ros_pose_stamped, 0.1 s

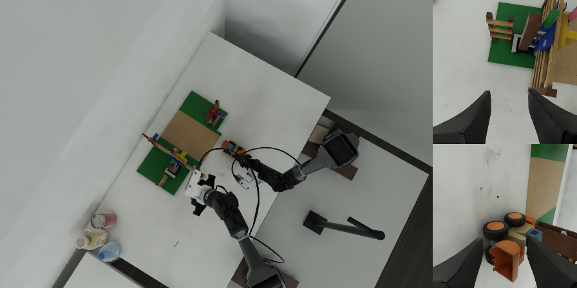R 287 -67 55, 75 -9 -65, 65 -4 76, 46. L 374 132 181, 50 6 -87, 13 -99 1, 39. Camera 291 131 1440, 8 -14 -99, -86 -50 0
right_pose: {position: {x: 0.2873, y: -0.0666, z: 0.0550}, orientation: {x: 0.667, y: 0.616, z: 0.272, w: 0.318}}
right_gripper: {position: 0.0461}
left_pose: {position: {x: 0.3735, y: 0.1319, z: 0.1813}, orientation: {x: -0.964, y: -0.062, z: -0.258, w: 0.013}}
left_gripper: {position: 0.0390}

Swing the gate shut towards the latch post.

right_pose: {position: {x: 0.2692, y: -0.0676, z: 0.0731}, orientation: {x: 0.668, y: 0.616, z: 0.271, w: 0.319}}
right_gripper: {position: 0.0463}
left_pose: {position: {x: 0.3735, y: 0.1321, z: 0.1816}, orientation: {x: -0.964, y: -0.062, z: -0.259, w: 0.013}}
left_gripper: {position: 0.0398}
